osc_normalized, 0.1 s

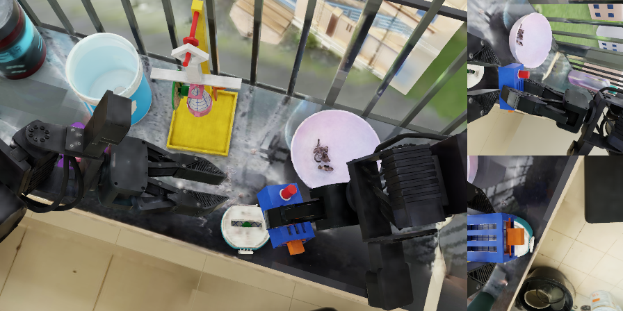R 290 -71 117, 14 46 -88, 0 89 46, 56. L 341 22 175, -25 -84 -48, -95 12 27, 31. Camera 174 34 891, 28 -6 -96, -21 -98 0

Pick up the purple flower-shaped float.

[-0.038, -0.021, -0.019, -0.037, 0.010, 0.002, 0.72, -0.005, 0.052, -0.009, -0.004, -0.002, 0.027, 0.39]
